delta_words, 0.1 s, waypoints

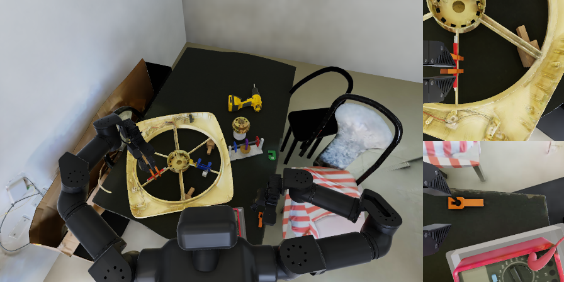R 207 1107 378, -2 100 0, -97 -2 23, 44. L -316 1033 561, 14 98 -17, -76 0 -65, 15. Camera 1185, -1 82 57, 100 2 0

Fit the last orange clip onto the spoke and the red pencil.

R right 8 down 12 near 6 tipaway 0 open 2 L left 1 down 1 tipaway 0 close 1
